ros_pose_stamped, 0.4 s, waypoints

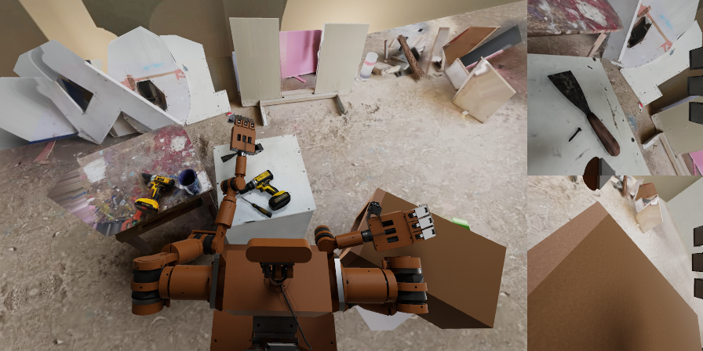R 286 -445 282, 53 -4 -85, 50 82 28, 114, tips -129 -30 147, -226 -162 111, -204 -195 108, -175 -220 96. L 749 167 98, 7 32 -94, 67 69 28, 114, tips -132 42 141, -207 170 111, -182 201 109, -152 224 98. Camera -129 26 1310, 49 2 -87, 2 -100 -2
right_pose: {position: {x: 0.2863, y: -0.4454, z: 0.2818}, orientation: {x: 0.294, y: 0.914, z: 0.066, w: 0.270}}
right_gripper: {position: 0.1140}
right_thumb: {thumb_x: -0.1291, thumb_y: -0.0298, thumb_z: 0.1474}
right_index: {index_x: -0.2262, index_y: -0.1621, index_z: 0.1112}
right_middle: {middle_x: -0.2037, middle_y: -0.1948, middle_z: 0.1081}
right_ring: {ring_x: -0.1753, ring_y: -0.2204, ring_z: 0.0958}
left_pose: {position: {x: 0.7494, y: 0.1674, z: 0.0982}, orientation: {x: -0.361, y: -0.918, z: -0.164, w: 0.027}}
left_gripper: {position: 0.1141}
left_thumb: {thumb_x: -0.1317, thumb_y: 0.0417, thumb_z: 0.1411}
left_index: {index_x: -0.2074, index_y: 0.1705, index_z: 0.1109}
left_middle: {middle_x: -0.1823, middle_y: 0.2007, middle_z: 0.1092}
left_ring: {ring_x: -0.1521, ring_y: 0.2241, ring_z: 0.0982}

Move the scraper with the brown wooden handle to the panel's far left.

finished: true
